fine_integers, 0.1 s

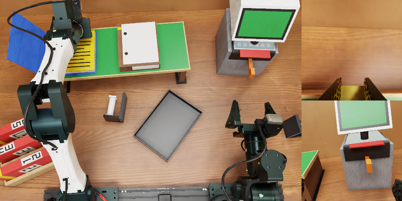R 242 -263 216, 100 -6 1, -6 -99 -11, 97. L 596 277 147, 71 2 -71, 3 -100 0, 24. Camera 16 22 931, 34 1 -94, -3 -100 -2
24158,-26282,21571,-21833,1859,-22075,9666,59611,27724,14669,-28911,-483,-11985,2374

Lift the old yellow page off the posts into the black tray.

24154,-26282,21597,-21824,1860,-22083,9666,59480,27820,17793,-28515,-444,-12767,0
